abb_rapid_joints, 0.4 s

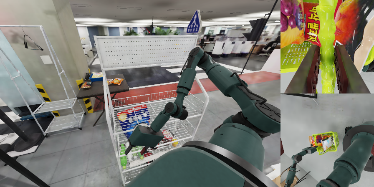R joints 15 52 115 136 -6 -24 -5, 310 -169 953, 18 57 -80, -25 -76 -60, 86. L joints -49 -93 88 -92 1 51 3, 104 472 443, -1 -1 -100, 0 -100 1, 13. Base. Head -39 32. Camera 93 -34 1437, 67 -53 -51, -63 -78 -1
T_ROB_R: MoveAbsJ [15.3,51.5,114.6,136.1,-6.3,-23.8,-5.4], vmax, fine, tool0;
T_ROB_R: g_MoveTo 85.7;
T_ROB_L: MoveAbsJ [-48.5,-93.2,88.3,-92.2,1.2,51.3,2.9], vmax, fine, tool0;
T_ROB_L: g_MoveTo 12.6;
Set_base [0.0,0.0,0.0];
Set_head [-39.0,31.6];

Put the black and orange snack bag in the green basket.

T_ROB_R: g_MoveTo 85.6;
T_ROB_L: MoveAbsJ [-54.2,-93.2,88.3,-77.3,1.7,41.9,2.0], vmax, fine, tool0;
T_ROB_L: g_MoveTo 0.0;
Set_head [-38.9,31.6];
